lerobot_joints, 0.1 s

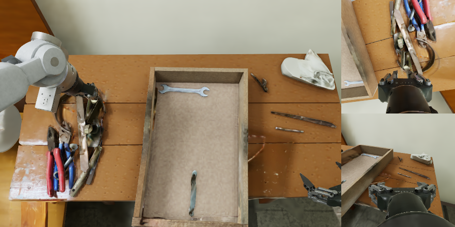R joints -120 72 70 135 20 -32 -37, 307 -336 119, 79 23 -57, 28 -96 0, 102. L joints 132 33 -74 -97 48 -46 25, 522 285 110, 20 -12 -97, 25 97 -7, 29. Camera 111 55 943, 40 0 -92, -1 -100 0
{"right_j1.pos": -119.8, "right_j2.pos": 71.6, "right_j3.pos": 70.1, "right_j4.pos": 134.6, "right_j5.pos": 20.1, "right_j6.pos": -31.9, "right_j7.pos": -37.3, "right_grip.pos": 100, "left_j1.pos": 132.5, "left_j2.pos": 33.3, "left_j3.pos": -73.8, "left_j4.pos": -96.8, "left_j5.pos": 47.5, "left_j6.pos": -46.3, "left_j7.pos": 25.3, "left_grip.pos": 28}

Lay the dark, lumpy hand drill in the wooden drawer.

{"right_j1.pos": -119.8, "right_j2.pos": 71.6, "right_j3.pos": 70.1, "right_j4.pos": 134.6, "right_j5.pos": 20.1, "right_j6.pos": -31.9, "right_j7.pos": -37.3, "right_grip.pos": 100, "left_j1.pos": 131.7, "left_j2.pos": 33.8, "left_j3.pos": -72.4, "left_j4.pos": -95.9, "left_j5.pos": 47.7, "left_j6.pos": -46.0, "left_j7.pos": 23.9, "left_grip.pos": 28}
